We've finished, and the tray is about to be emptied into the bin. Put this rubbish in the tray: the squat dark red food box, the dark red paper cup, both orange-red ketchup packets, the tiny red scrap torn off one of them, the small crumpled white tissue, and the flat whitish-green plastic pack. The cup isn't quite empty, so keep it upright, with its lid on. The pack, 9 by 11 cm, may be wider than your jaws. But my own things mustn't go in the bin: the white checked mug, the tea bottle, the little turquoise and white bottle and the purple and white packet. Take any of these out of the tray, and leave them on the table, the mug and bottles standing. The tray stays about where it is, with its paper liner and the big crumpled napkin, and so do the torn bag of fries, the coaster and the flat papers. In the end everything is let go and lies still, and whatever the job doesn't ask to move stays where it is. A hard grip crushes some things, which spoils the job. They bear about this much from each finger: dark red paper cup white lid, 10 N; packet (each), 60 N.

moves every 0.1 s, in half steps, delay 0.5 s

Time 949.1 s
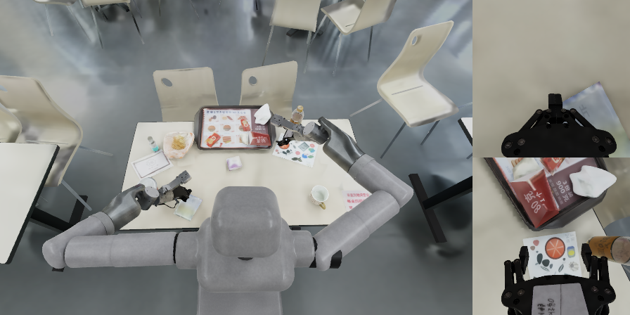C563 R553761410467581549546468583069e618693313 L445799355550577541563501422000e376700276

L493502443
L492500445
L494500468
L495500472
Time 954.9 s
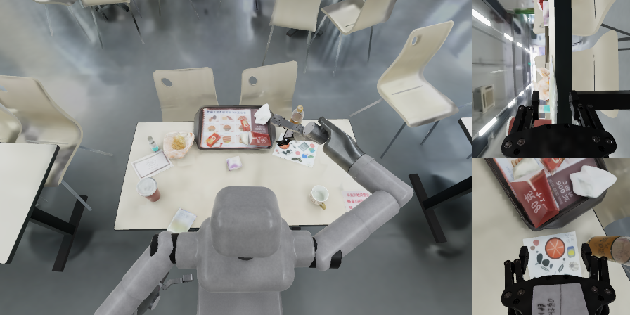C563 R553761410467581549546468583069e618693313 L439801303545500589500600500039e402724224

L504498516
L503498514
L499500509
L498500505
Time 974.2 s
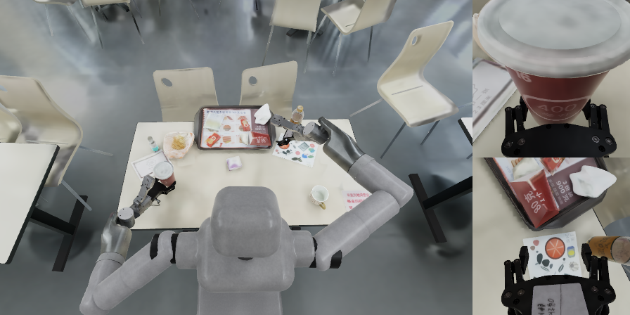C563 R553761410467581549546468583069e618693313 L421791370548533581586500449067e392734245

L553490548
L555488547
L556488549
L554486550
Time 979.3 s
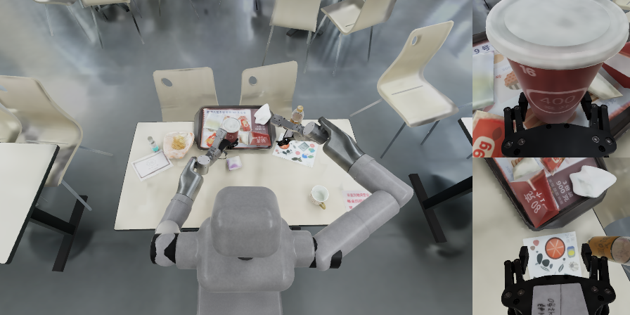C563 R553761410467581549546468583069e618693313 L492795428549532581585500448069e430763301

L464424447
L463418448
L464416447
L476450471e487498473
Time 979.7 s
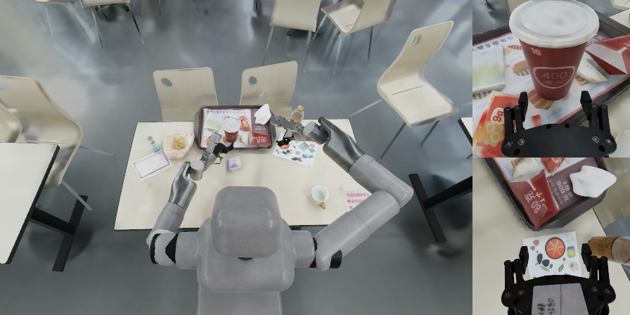C563 R553761410467581549546468583069e618693313 L485786417549533581585500448069e421764290

L488482492e502502489
L496498500
L496496501
L496496501
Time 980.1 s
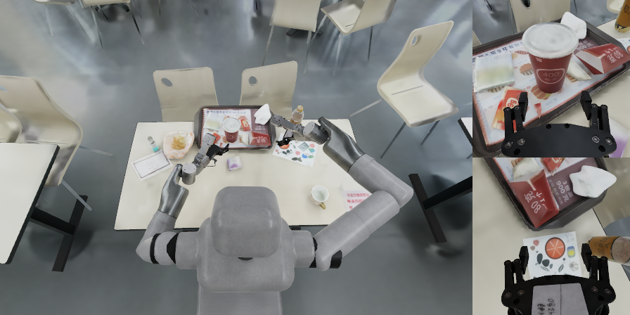C563 R553761410467581549546468583069e618693313 L480772407549533581586499448069e416763284

L496496501
hold
hold
hold
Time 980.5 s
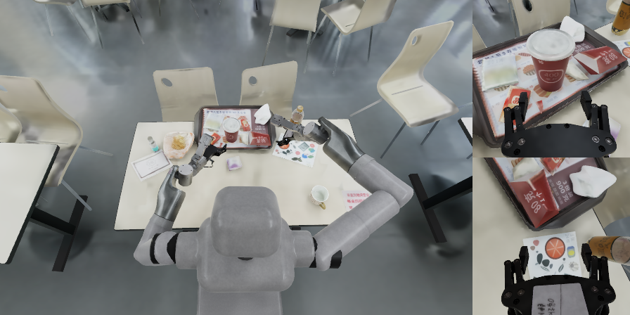C563 R553761410467581549546468583069e618693313 L479770406549532581586500449069e415763281

hold
hold
hold
hold
hold
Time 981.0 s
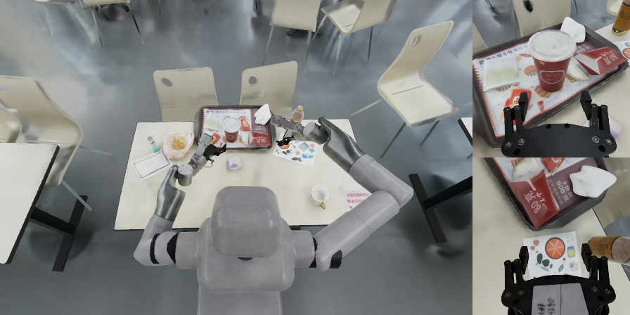C563 R553761410467581549546468583069e618693313 L478770406549532581586500449069e415763281

hold
hold
hold
hold
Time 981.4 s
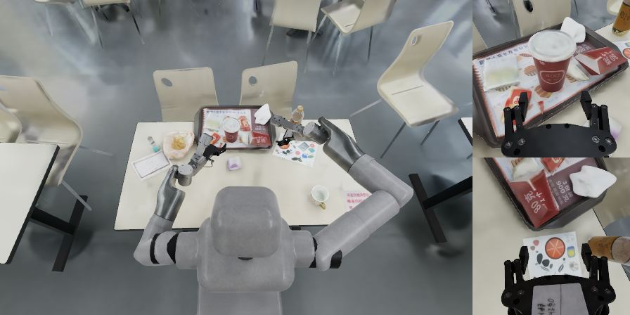C563 R553761410467581549546468583069e618693313 L478770406549532581586500449069e415763281

hold
hold
hold
hold
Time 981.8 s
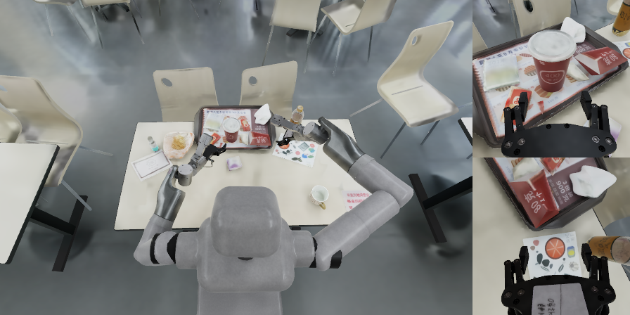C563 R553761410467581549546468583069e618693313 L478770406549532581586500449069e415763281

done
